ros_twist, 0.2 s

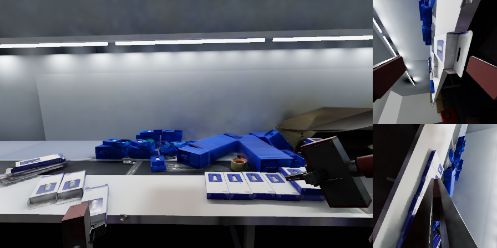R 558 -314 176, 71 50 -50, 41 29 87, 0. L 538 294 62, 92 35 -15, -14 -5 -99, 91. Base. Camera 70 0 432, 98 -1 -18, -1 -100 -1

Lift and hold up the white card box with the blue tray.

right_twist: {linear: {x: 0.000, y: 0.000, z: 0.000}, angular: {x: 0.00, y: 0.00, z: 0.00}}
right_gripper: {position: 0.000}
left_twist: {linear: {x: -0.016, y: 0.003, z: -0.068}, angular: {x: 0.03, y: -0.16, z: 0.05}}
left_gripper: {position: 0.092}
cmd_vel: {linear: {x: 0.000, y: 0.000}, angular: {z: 0.00}}
